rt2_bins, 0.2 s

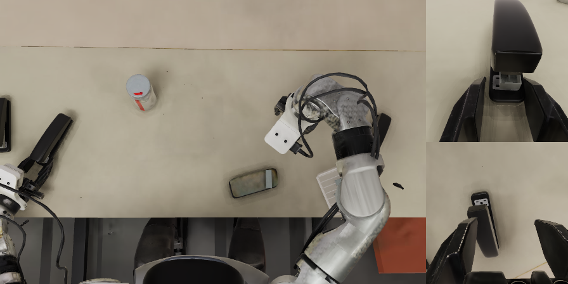R 329 -181 105, -2 3 -100, 59 81 1, 51. L 236 345 25, 83 -35 -43, -39 -92 0, 29. Camera 153 -2 855, 16 -3 -99, 3 -100 3

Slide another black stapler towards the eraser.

0 131 117 123 122 119 139 94 128 140 126 127 128 138 255
